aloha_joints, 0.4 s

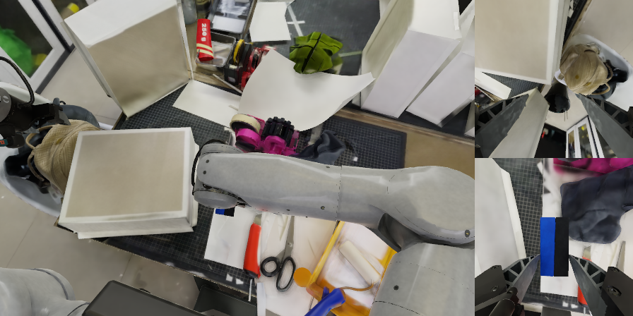R joints -4 -76 -15 -107 163 4 -75, 307 61 88, 13 2 -99, 17 -98 1, 47. L joints 176 -17 -175 -102 38 -59 -47, 325 520 188, 33 -1 -94, -46 87 -17, 83. Camera 103 -37 787, 42 14 -90, 32 -95 0
[3.078, -0.301, -3.061, -1.788, 0.658, -1.033, -0.823, 1.00, -0.067, -1.320, -0.262, -1.869, 2.840, 0.065, -1.316, 0.56]

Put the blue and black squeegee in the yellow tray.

[3.078, -0.301, -3.061, -1.788, 0.658, -1.033, -0.823, 1.00, 0.075, -0.904, -0.307, -2.091, 2.732, 0.534, -1.176, 0.02]
